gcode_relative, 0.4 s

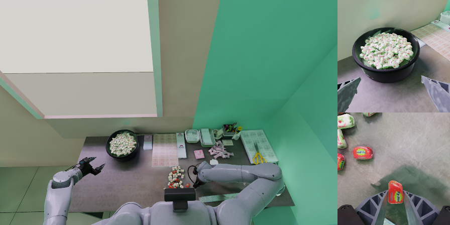R 247 -182 54, 0 1 -100, 65 -76 -1, 18. L 360 493 202, 70 -41 -58, -52 -86 -2, 83. Camera -56 46 1220, 63 -2 -77, -2 -100 1

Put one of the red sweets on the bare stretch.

T1 G91 G1 X3.6 Y-28.2 Z-29.9 A-0.2 B-0.2 C7.0 S0.0
